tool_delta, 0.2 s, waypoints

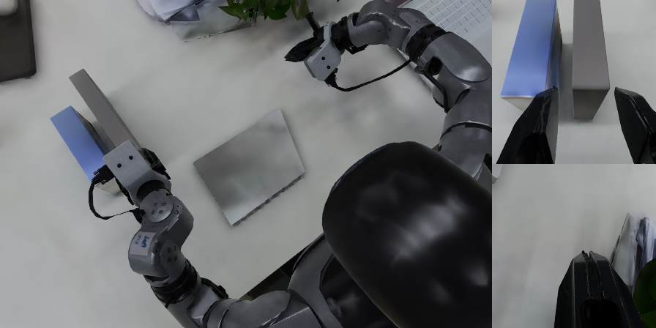R 87 680 395, -76 65 1, -57 -67 48, 0. L -199 637 170, -51 55 66, 79 1 61, 43. Camera 771, 0 97 25, 100 0 0

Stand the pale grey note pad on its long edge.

R510500505505501506500 L493498486487496502457
